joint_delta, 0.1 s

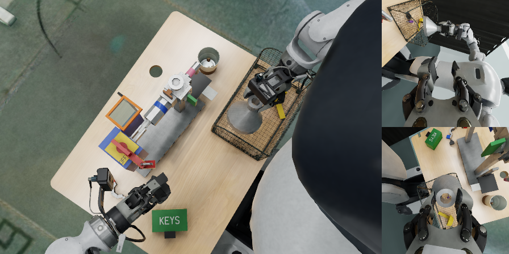R joints 14 10 -53 -130 -47 -24 12, 200 -196 263, 18 68 -71, 93 -36 -10, 48. L joints 58 -35 -45 -93 -48 -2 -76, 287 120 374, -27 -94 -22, 13 -26 96, 32. Camera 220 101 1107, 11 -17 -98, -84 -54 0

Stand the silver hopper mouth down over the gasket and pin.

R492449478522474538517456 L454506518478524504496505
